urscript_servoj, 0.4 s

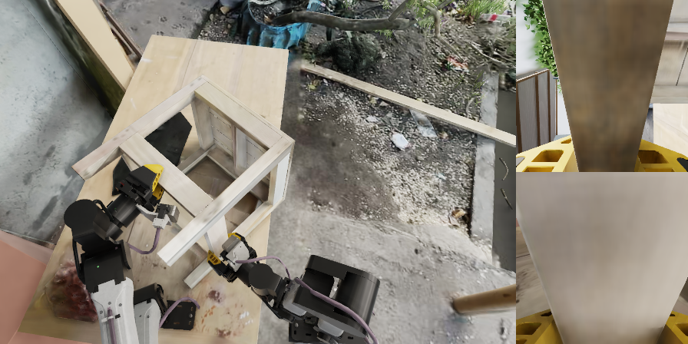R joints 68 93 8 76 17 1, 169 76 104, 61 78 -14, 79 -61 2, 52. L joints 25 35 35 0 55 91, 257 203 326, 87 -49 -1, 0 1 -100, 23. Camera -81 -38 944, 50 3 -86, 8 -100 1
servoj([1.1944, 1.6247, 0.1430, 1.3302, 0.2894, 0.0221]) # right
rq_move(113) # right
servoj([0.4447, 0.6174, 0.6154, -0.0063, 0.9609, 1.5805]) # left
rq_move(193) # left

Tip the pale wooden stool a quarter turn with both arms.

servoj([1.1240, 1.3498, 0.2301, 0.9959, 0.1998, 0.0103]) # right
rq_move(224) # right
servoj([0.4563, 0.7331, 0.7275, -0.0255, 0.8714, 1.4739]) # left
rq_move(255) # left
